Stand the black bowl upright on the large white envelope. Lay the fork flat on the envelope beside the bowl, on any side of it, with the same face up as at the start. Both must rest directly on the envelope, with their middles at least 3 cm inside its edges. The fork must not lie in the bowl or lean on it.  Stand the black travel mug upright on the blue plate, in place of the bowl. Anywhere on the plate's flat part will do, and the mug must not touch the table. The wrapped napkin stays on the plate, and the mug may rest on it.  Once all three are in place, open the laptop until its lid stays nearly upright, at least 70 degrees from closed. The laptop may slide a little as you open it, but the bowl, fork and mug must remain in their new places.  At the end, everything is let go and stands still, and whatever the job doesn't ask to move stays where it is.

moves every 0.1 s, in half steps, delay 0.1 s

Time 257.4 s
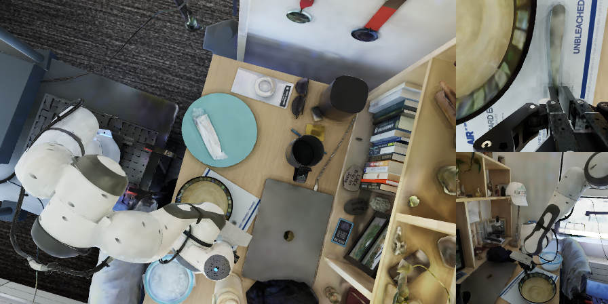C586 R491839191501600500586499449012e423690235

hold
R496498502
R496498502
R496498502
R496498502
R496498502
R496498502
R496498502
R496498502
R496498502
R496498502
R496498502
R496498502
R496498502
R496498502
R496498502
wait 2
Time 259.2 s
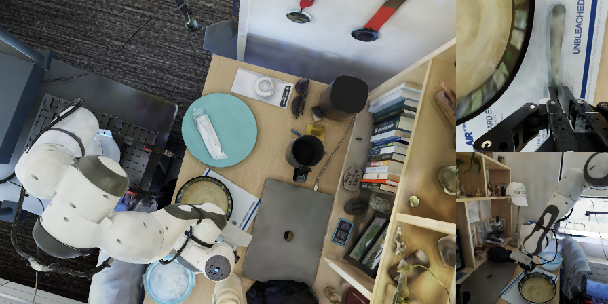C586 R491840191500600500586500449012e423690235

hold
R499498502500500500514
R500498500500500500513
R500498500500500500513
hold
hold
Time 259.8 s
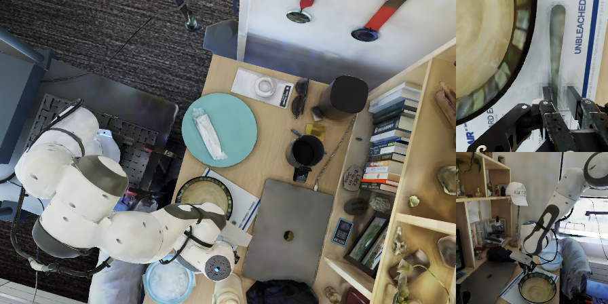C586 R490840191500600500586500449025e423690235

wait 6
R500480500
R500460500
R503422502
R504390505
R516372527500498500500
R528366549501496498500
